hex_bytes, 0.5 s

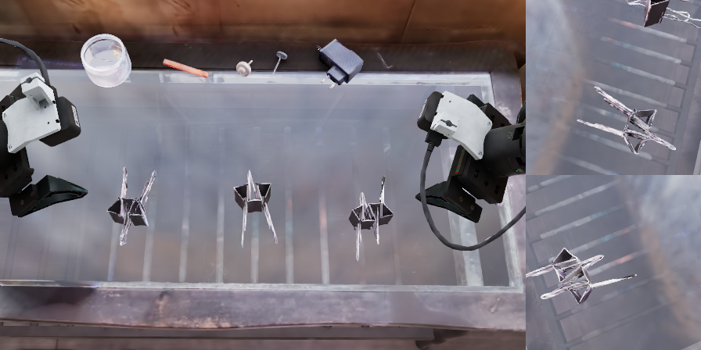R 231 709 308, -51 83 21, 37 0 93, 98. L -238 682 306, 61 77 20, 32 -1 -95, 98. Camera 877, 1 92 38, 100 -1 0

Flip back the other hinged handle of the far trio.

73A85A73D7C47E283400381D7E87888567A0778010
